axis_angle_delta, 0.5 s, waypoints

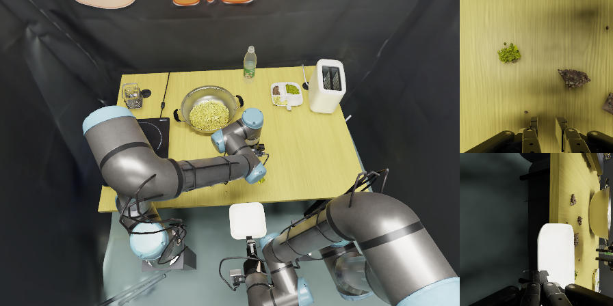R 8 -38 48, 82 2 -57, 57 3 82, 3. L 365 -61 72, 3 0 -100, 0 100 0, 25. Camera -149 46 1096, 46 -2 -89, -6 -100 0

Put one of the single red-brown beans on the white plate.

right position: -0.3 0.2 -2.0; rotation: 0.87 0.47 -0.16 0.3; gripper: 0.0
left position: -0.1 -1.8 -1.4; rotation: -0.37 0.93 -0.07 0.2; gripper: 2.5
